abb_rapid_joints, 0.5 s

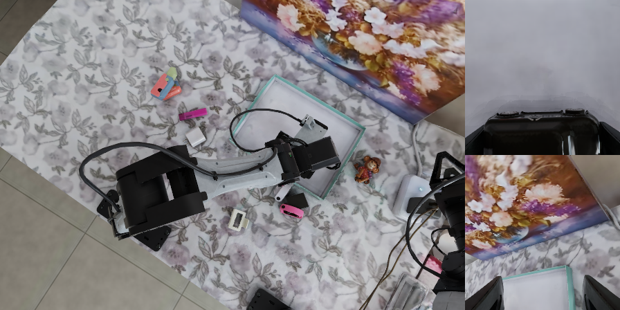R joints -20 88 66 -11 -39 24, 443 -278 249, 83 37 -42, 1 -76 -65, 58. L joints -40 117 77 -24 -16 -36, 384 -39 39, 49 -6 -87, -3 -100 6, 76. Camera 161 21 769, 16 11 -98, 53 -85 -1
T_ROB_R: MoveAbsJ [-19.8,87.6,65.9,-10.7,-39.0,23.7], vmax, fine, tool0;
T_ROB_R: g_MoveTo 57.6;
T_ROB_L: MoveAbsJ [-40.4,117.4,76.6,-23.8,-15.6,-36.4], vmax, fine, tool0;
T_ROB_L: g_MoveTo 76.3;

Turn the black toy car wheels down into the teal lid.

T_ROB_R: MoveAbsJ [-19.8,87.6,65.9,-10.7,-39.0,23.8], vmax, fine, tool0;
T_ROB_R: g_MoveTo 57.7;
T_ROB_L: MoveAbsJ [-40.7,119.7,76.2,-22.2,-18.0,-35.5], vmax, fine, tool0;
T_ROB_L: g_MoveTo 35.5;
